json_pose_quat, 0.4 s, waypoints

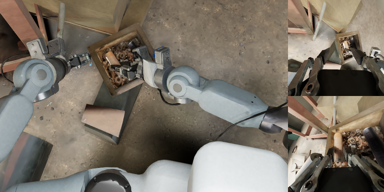R 418 313 253, 22 76 -61, 60 -60 -53, 28. L 379 413 372, 48 -17 -86, 37 -85 37, 68. Camera -2 139 1686, 23 4 -97, 19 -98 0
{"right": {"position": [0.418, 0.313, 0.253], "rotation": [0.371, -0.864, -0.246, -0.235], "gripper": 0.028}, "left": {"position": [0.379, 0.413, 0.372], "rotation": [0.143, 0.937, 0.232, 0.219], "gripper": 0.068}}

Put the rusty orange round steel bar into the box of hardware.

{"right": {"position": [0.418, 0.314, 0.253], "rotation": [0.371, -0.866, -0.241, -0.235], "gripper": 0.041}, "left": {"rotation": [0.143, 0.937, 0.231, 0.220], "gripper": 0.069}}
